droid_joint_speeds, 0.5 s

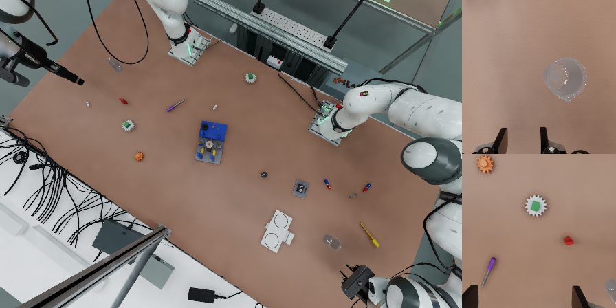R joints -1 4 1 -93 0 91 -2, 552 -520 399, -12 1 -99, 4 -100 -1, 89. L joints 35 44 -16 -74 13 109 121, 647 814 143, -13 -4 -99, -96 24 12, 35. Camera 594 201 971, -16 -10 -98, -51 86 -1

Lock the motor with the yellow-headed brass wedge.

[0.00, 0.00, 0.00, 0.00, 0.00, 0.00, 0.00, 0.00, 0.40, -0.03, 0.01, -0.04, -0.05, -0.04, 0.61, 0.61]
